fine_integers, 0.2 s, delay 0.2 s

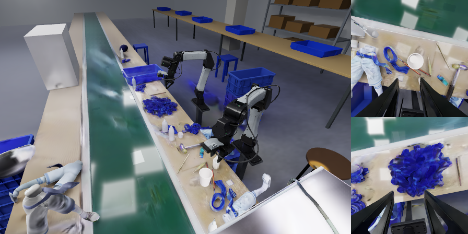R 284 -372 222, 37 -5 -93, -18 -98 -2, 58. L 327 432 218, 32 5 -95, 23 -97 3, 41. Camera 727 929 878, -30 -76 -57, -93 37 -1
28384,-37230,22220,30577,-2842,5930,5816,32717,43229,21803,-30679,-3582,-5078,4056

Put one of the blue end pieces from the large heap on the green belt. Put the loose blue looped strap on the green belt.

28587,-39678,15243,29768,-6285,4739,5790,36629,49882,12641,-30337,-6981,-2430,3996
